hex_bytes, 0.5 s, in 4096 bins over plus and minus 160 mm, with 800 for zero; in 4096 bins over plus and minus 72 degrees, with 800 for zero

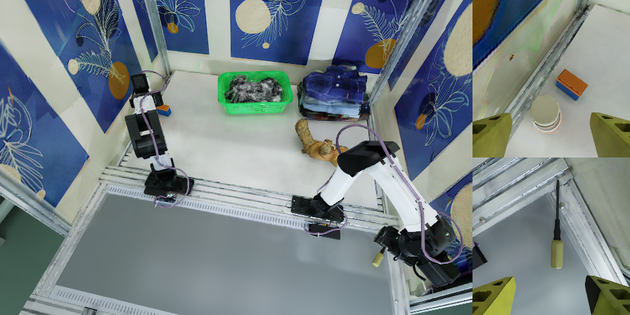R 492 844 267, 21 94 27, 76 2 -65, 58. L -397 799 908, -24 64 73, 95 -1 32, 64. Camera 981, 0 81 59, 100 0 0

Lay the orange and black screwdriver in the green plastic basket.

8008008008008008006338549087307A37E18514C7
